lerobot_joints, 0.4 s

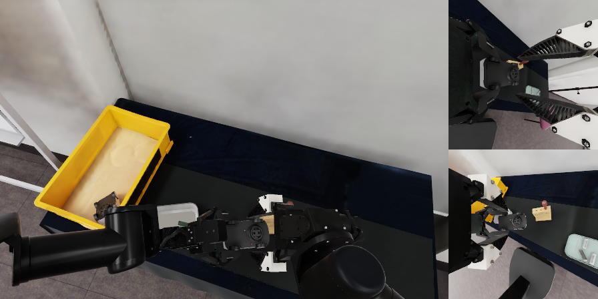R joints -40 -30 65 -110 -159 -44 -67, 443 32 242, 11 39 -91, -92 -30 -24, 83. L joints -37 47 -83 -91 32 10 -4, 451 64 187, 45 -62 -65, -89 -40 -23, 76. Camera 179 20 1058, 51 17 -84, 31 -95 0
{"right_j1.pos": -40.4, "right_j2.pos": -30.3, "right_j3.pos": 65.1, "right_j4.pos": -109.9, "right_j5.pos": -158.6, "right_j6.pos": -44.0, "right_j7.pos": -67.2, "right_grip.pos": 100, "left_j1.pos": -36.8, "left_j2.pos": 47.1, "left_j3.pos": -82.9, "left_j4.pos": -91.3, "left_j5.pos": 31.8, "left_j6.pos": 9.6, "left_j7.pos": -4.1, "left_grip.pos": 92}

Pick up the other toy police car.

{"right_j1.pos": -40.4, "right_j2.pos": -30.3, "right_j3.pos": 65.1, "right_j4.pos": -109.9, "right_j5.pos": -158.6, "right_j6.pos": -44.0, "right_j7.pos": -67.2, "right_grip.pos": 100, "left_j1.pos": -40.9, "left_j2.pos": 48.4, "left_j3.pos": -86.6, "left_j4.pos": -90.9, "left_j5.pos": 28.9, "left_j6.pos": 7.8, "left_j7.pos": -9.0, "left_grip.pos": 43}
